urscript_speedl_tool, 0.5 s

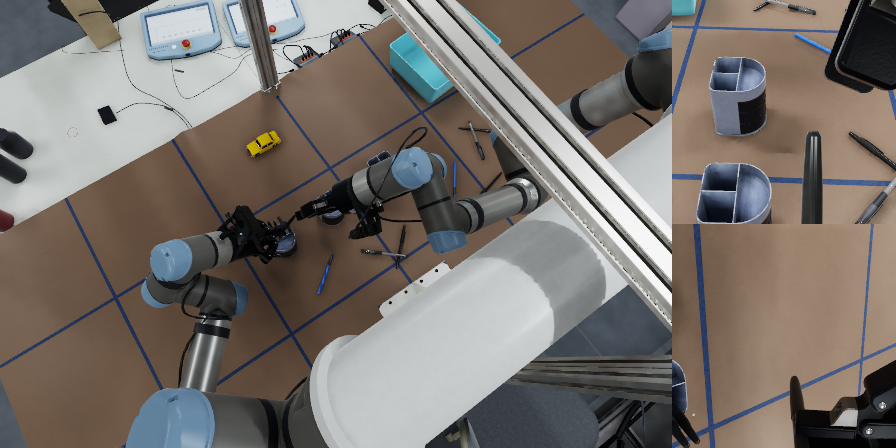R -71 967 333, -73 67 -7, -60 -70 -39, 36. L -145 1039 306, 59 72 38, 55 -1 -84, 11. Camera 1361, 0 95 30, 100 0 0

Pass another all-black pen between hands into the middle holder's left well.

speedl(in_tool([-0.001, -0.001, 0.002, 0.00, 0.00, 0.00]), a=5) # right
rq_move(150) # right
speedl(in_tool([0.001, 0.000, 0.000, 0.00, 0.00, 0.00]), a=5) # left
rq_move(255) # left
